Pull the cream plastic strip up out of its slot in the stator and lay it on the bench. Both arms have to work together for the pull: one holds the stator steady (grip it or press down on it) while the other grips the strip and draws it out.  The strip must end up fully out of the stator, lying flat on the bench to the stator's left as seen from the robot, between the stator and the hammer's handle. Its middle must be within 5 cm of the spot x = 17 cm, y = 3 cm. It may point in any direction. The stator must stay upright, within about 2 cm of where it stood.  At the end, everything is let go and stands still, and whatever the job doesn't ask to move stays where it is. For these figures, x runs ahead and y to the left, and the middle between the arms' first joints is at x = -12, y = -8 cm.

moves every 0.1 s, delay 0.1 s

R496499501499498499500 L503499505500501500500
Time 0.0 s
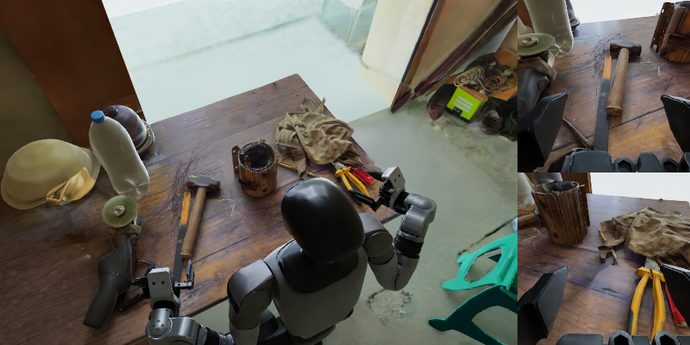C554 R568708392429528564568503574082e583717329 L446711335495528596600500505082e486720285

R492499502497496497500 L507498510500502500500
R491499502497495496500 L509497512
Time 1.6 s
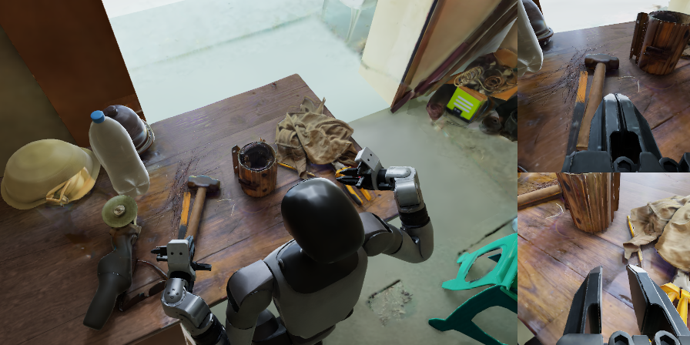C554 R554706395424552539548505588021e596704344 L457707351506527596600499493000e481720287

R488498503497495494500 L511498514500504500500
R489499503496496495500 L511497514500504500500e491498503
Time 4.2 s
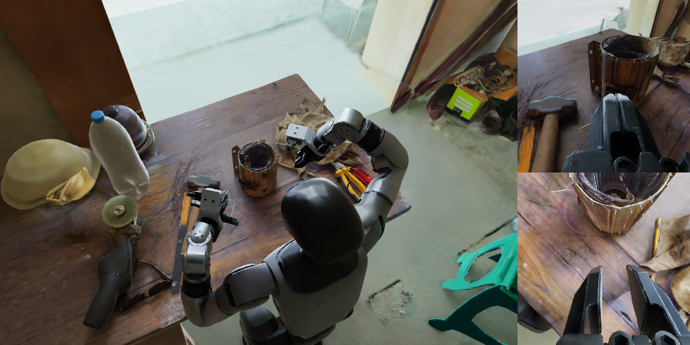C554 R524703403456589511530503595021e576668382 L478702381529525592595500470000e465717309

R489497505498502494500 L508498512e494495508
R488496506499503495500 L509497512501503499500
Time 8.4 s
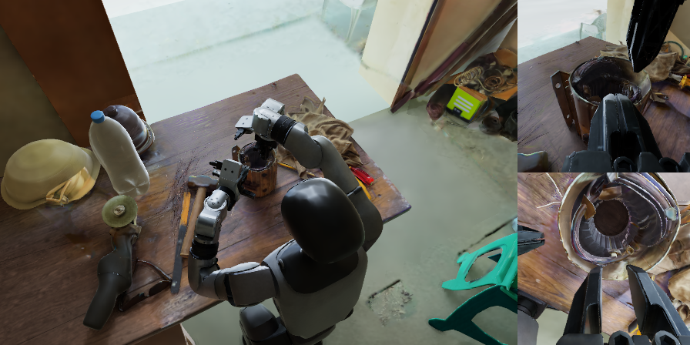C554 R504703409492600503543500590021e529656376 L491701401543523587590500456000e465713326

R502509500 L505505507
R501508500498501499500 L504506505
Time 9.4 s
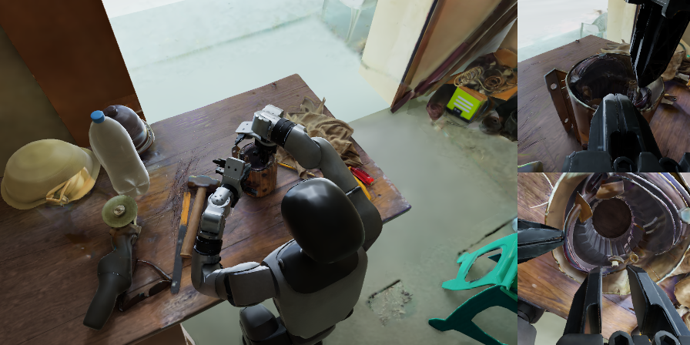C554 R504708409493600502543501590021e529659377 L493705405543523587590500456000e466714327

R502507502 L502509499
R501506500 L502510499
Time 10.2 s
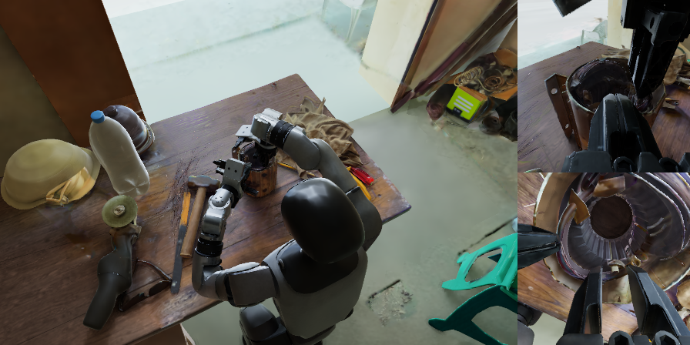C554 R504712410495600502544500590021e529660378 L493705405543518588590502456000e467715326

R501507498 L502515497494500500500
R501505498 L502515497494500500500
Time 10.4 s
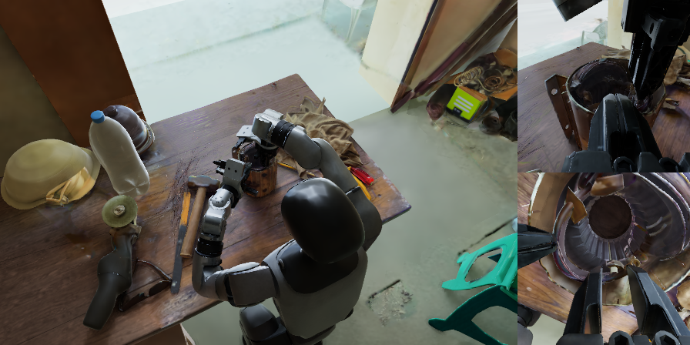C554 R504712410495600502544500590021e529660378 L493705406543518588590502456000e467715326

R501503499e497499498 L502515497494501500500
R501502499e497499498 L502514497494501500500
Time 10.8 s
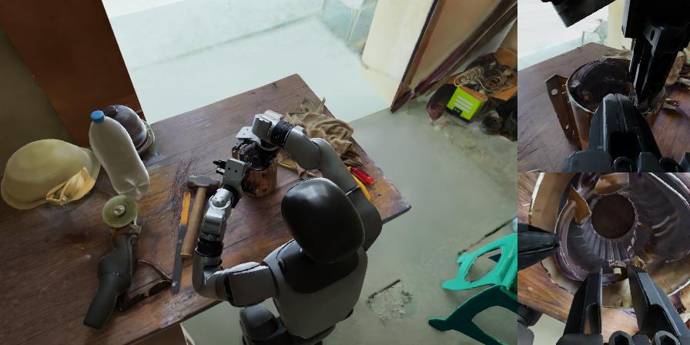C554 R504713409495600501544501590021e529660378 L493705406543518589590502456000e467715326

L501514497494500500500
R502500501 L501514497494500500500
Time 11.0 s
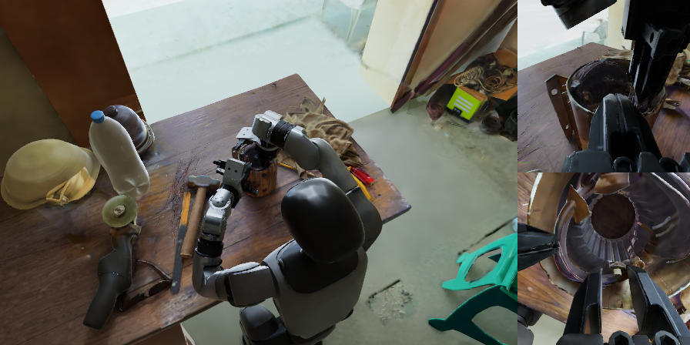C554 R504713409495600501544501590021e529660378 L493705406543518589590502456000e467715326

L501514497494501500500
L501514497494501500500
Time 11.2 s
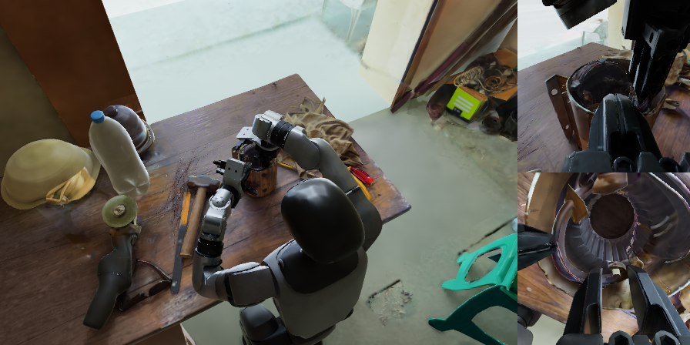C554 R505713409495600501544501590021e529660378 L493705406543518589590502456000e467715326

L501514497494500500500
L501513497495500500500
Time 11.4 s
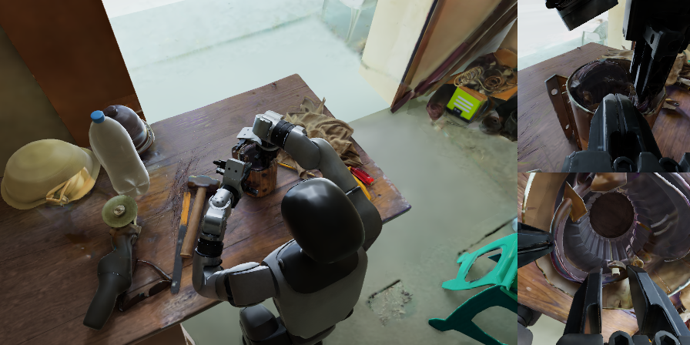C554 R505714409495600501544501590021e529660378 L493705406543518589590502456000e467715326

L501514497494500500500
L501514497494500500500
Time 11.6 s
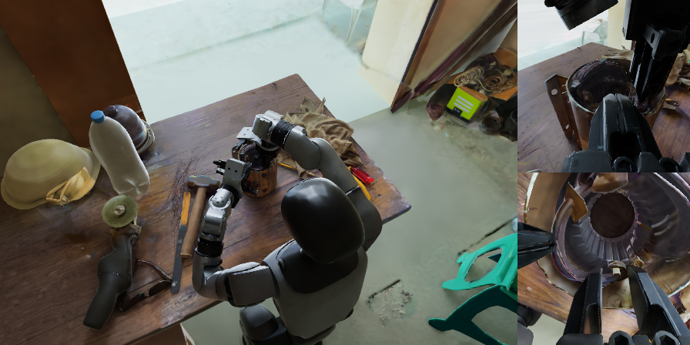C554 R505713409495600501544501590021e529660378 L493705406543518589590502456000e467715326

L501514497494500500500
R500500501500500500480 L501514497494501500500
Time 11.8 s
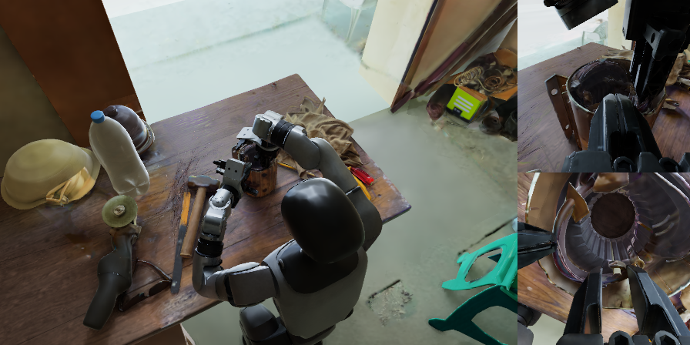C554 R505713409495600501544501590021e529660378 L493705406543518589590502456000e467715326

R500500501500500500480 L501514497494501500500
R500500501500500500492 L501514497494500500500
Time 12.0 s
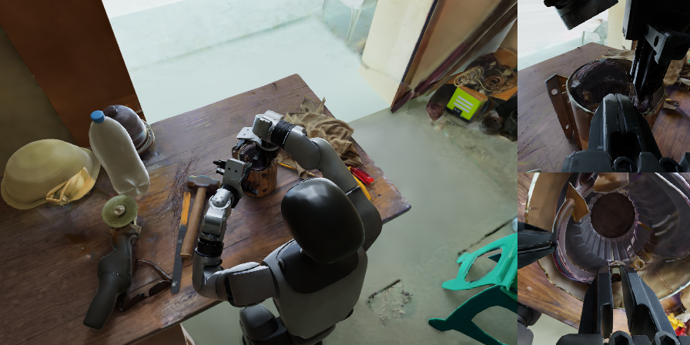C554 R505713409495600501544502590007e529660378 L493705406543518589590502456000e467715326

L501514497495500500500
L501514497495500500500
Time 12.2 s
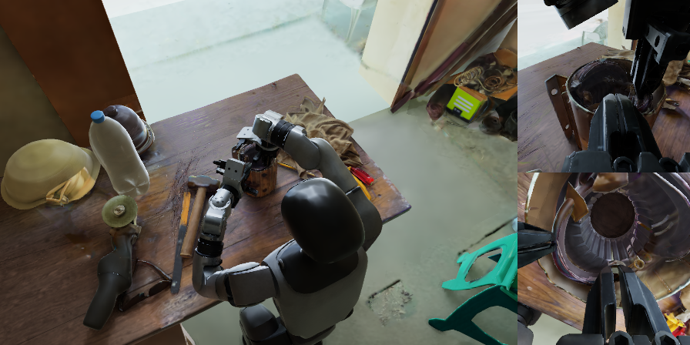C554 R505713409495600501544502590005e529660378 L493705406543518589590502456000e467715326

L501514497494500500500
R500494501 L501514497494500500500
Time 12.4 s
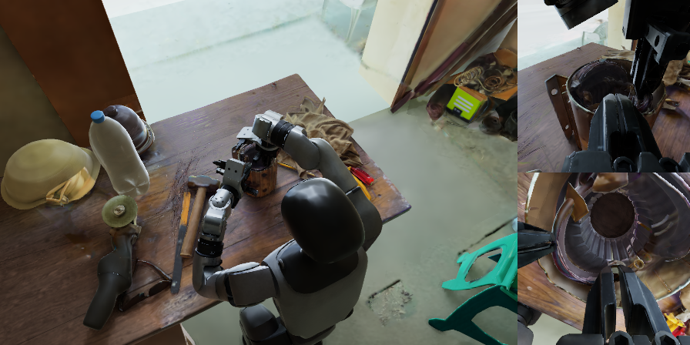C554 R505713409495600501544502590005e529660378 L493705406543518589590502456000e467715326

R500489500 L501514497494501500500
R500484500501500501496 L501514497494501500500
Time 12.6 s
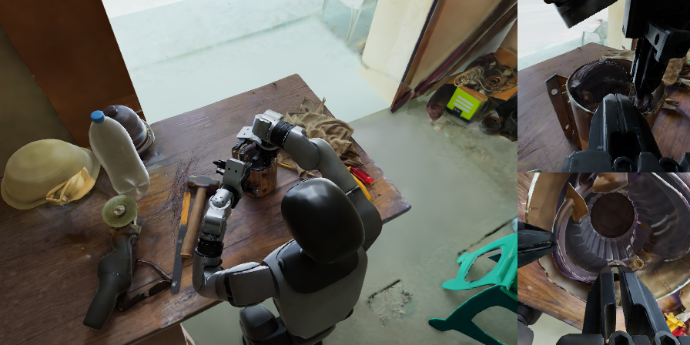C554 R505713409495600500543502590005e529660377 L493705406543518589590502456000e467715326

R500482500 L501514498494500500500
R501483499500501501496 L501514497495500500500
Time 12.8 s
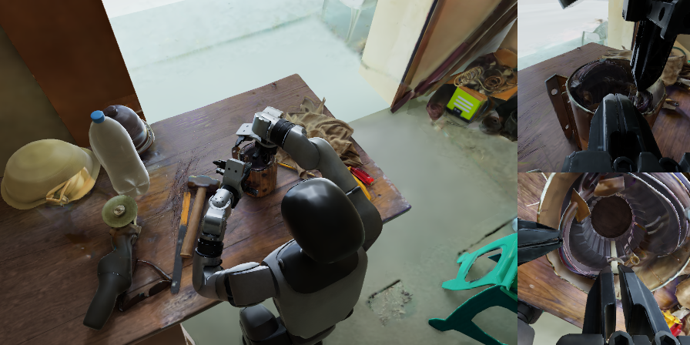C554 R504709409494600502543501590005e529658377 L493705406543518589590502456000e467715326

R502484500 L501514497495500500500
R501483500501501501496 L501513497494501500500
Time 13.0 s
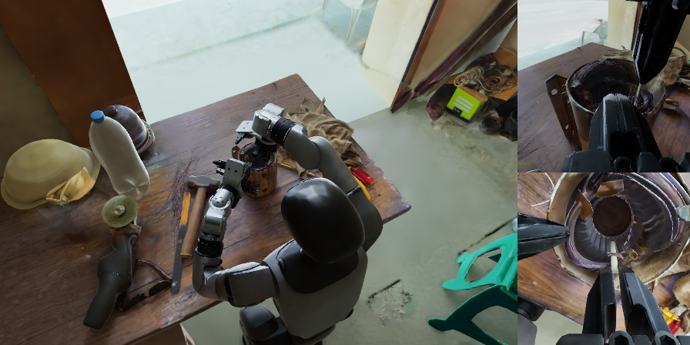C554 R504707409493600501543502590005e529657376 L493705406543518589590502456000e467715326

R501485501 L501514498494500500500
R501486499 L501514497494500500500
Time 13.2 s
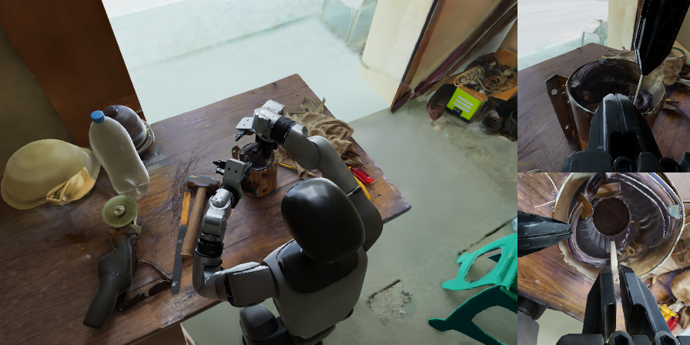C554 R504703409492600502544501590005e529656376 L493705406543518589590502456000e467715326

R502486500500500501496 L501514497495500500500
R501483501 L501514497494501500500
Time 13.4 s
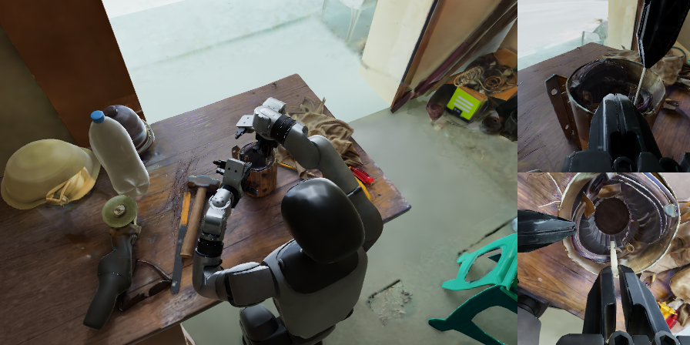C554 R504701409492600502544502590005e529655375 L493705406543518589590502456000e467715326

R501483500501500502496 L501514497494500500500
R501482501 L501514497494500500500
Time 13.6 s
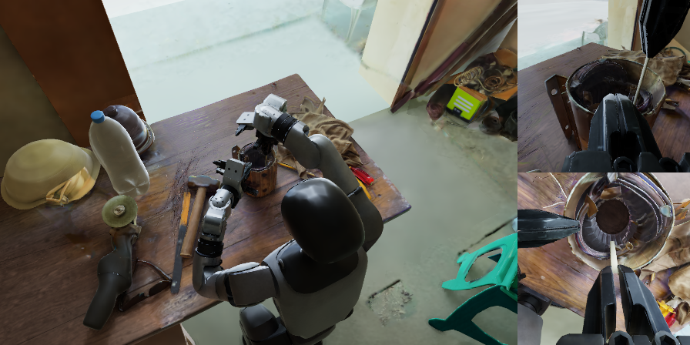C554 R504698409491600502543502590005e529654375 L493705406543518589590502456000e467715326

R501483500 L501514497494500500500
R502483502501501500496 L501514497494501500500
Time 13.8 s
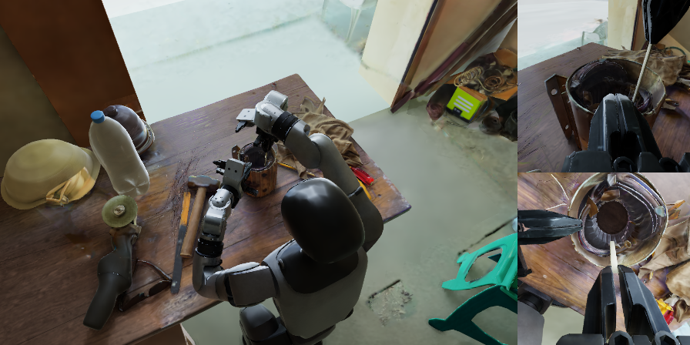C554 R504695409490599502543502590005e529653374 L493705406543518589590502456000e467715326

R502485502 L501514497494501500500
R502485501503499504496 L501514498494500500500
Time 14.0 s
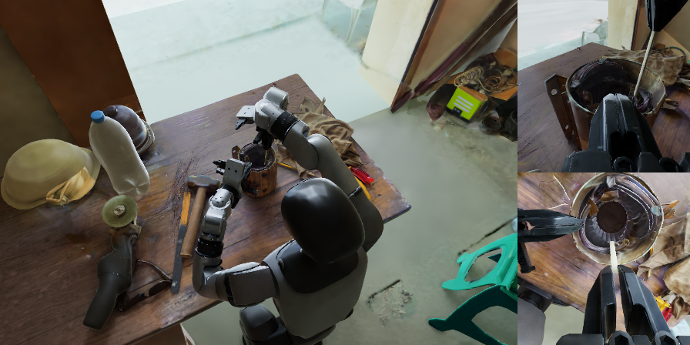C554 R504693409490599503543502590005e528653374 L493705406543518589590502456000e467715326

R503485500504496507496 L501514497495500500500
R500491496501496507496 L501514497495500500500
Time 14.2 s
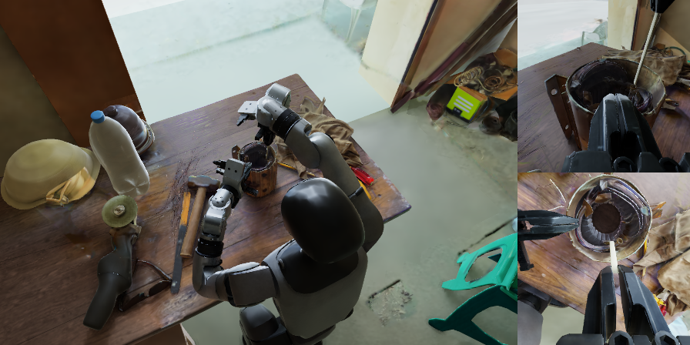C554 R506689411487599507543499590005e530650373 L493705406543518589590502456000e467715326

R498494492500495506496 L501513497495500500500
R499492493501494507496 L501514498494500500500
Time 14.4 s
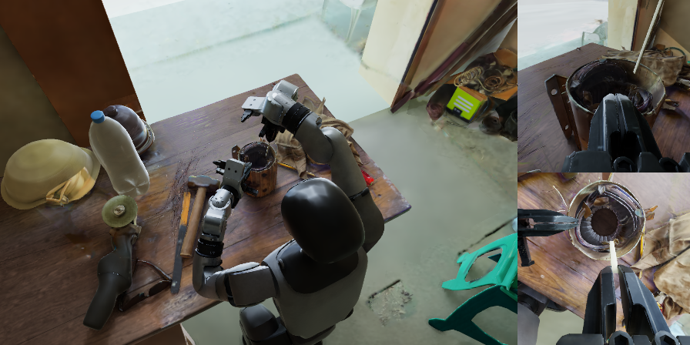C554 R506687411483598509541499591005e535646373 L493705406543517589590502456000e467715326

R500492495501495506496 L501514498494500500500
R496499494499496503496 L501514497494500500500
